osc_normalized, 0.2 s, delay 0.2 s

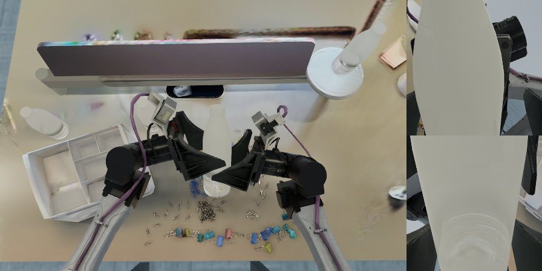R 403 -41 347, 14 98 13, 65 1 -76, 59. L 436 -40 389, 20 -96 19, -66 1 75, 86. Camera 316 -3 1002, 24 -1 -97, 0 -100 1

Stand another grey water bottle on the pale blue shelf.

[0.003, -0.003, -0.004, 0.000, 0.000, 0.000, 0.07, -0.004, 0.010, 0.003, 0.000, 0.000, 0.000, -1.00]
